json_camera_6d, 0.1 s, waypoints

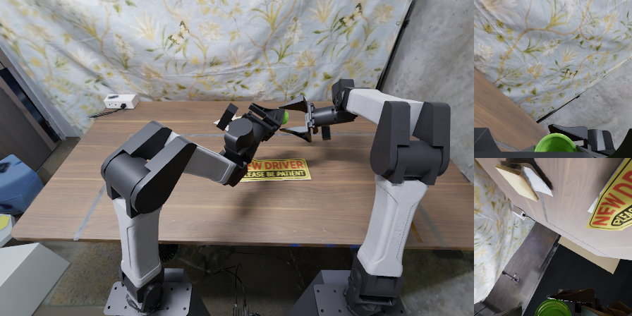R 143 -124 691, -88 10 46, -1 97 -24, 72. L 124 -125 679, 40 -77 50, 37 -37 -85, 47. Camera 623, -2 -69 -72
{"right": {"position": [0.143, -0.124, 0.691], "rotation": [0.466, 0.216, 0.858, -0.013, 0.971, -0.238], "gripper": 0.072}, "left": {"position": [0.124, -0.125, 0.679], "rotation": [-0.841, -0.525, -0.135, 0.368, -0.371, -0.853], "gripper": 0.047}}

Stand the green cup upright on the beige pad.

{"right": {"position": [0.195, -0.130, 0.661], "rotation": [0.452, 0.217, 0.865, -0.006, 0.971, -0.240], "gripper": 0.074}, "left": {"position": [0.121, -0.127, 0.684], "rotation": [-0.844, -0.517, -0.142, 0.372, -0.375, -0.849], "gripper": 0.040}}
